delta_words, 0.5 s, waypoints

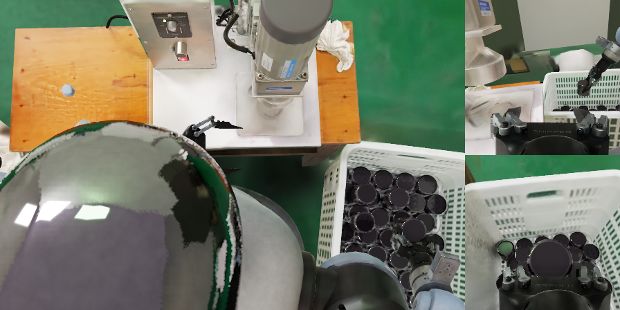R 442 1133 -8, 15 83 54, 96 0 -27, 63. L 17 915 159, 94 34 5, 0 13 -99, 83. Camera 1461, 0 99 16, 100 0 0

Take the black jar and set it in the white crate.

R right 42 down 137 away 10 tipnear 2 cw 6 tipleft 1 close 18 L left 62 up 22 away 27 tipnear 4 ccw 12 tipright 3 open 1
